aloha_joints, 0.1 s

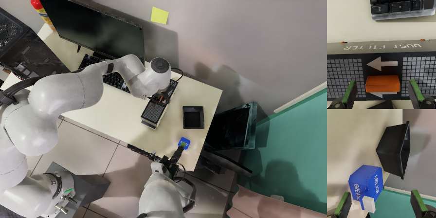R joints 34 18 1 -157 -141 118 89, 449 -150 57, 91 -6 -41, 41 -4 91, 85. L joints 3 35 -28 -99 20 128 -122, 615 63 111, -2 1 -100, 100 2 -2, 74. Camera 294 -122 1147, 26 13 -96, 47 -88 1
[0.049, 0.607, -0.481, -1.737, 0.343, 2.236, -2.138, 0.87, 0.585, 0.321, 0.009, -2.739, -2.452, 2.054, 1.556, 1.00]

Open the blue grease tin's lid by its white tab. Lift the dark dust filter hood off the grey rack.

[0.052, 0.599, -0.480, -1.762, 0.349, 2.274, -2.147, 0.87, 0.562, 0.297, -0.012, -2.722, -2.465, 2.112, 1.525, 1.00]
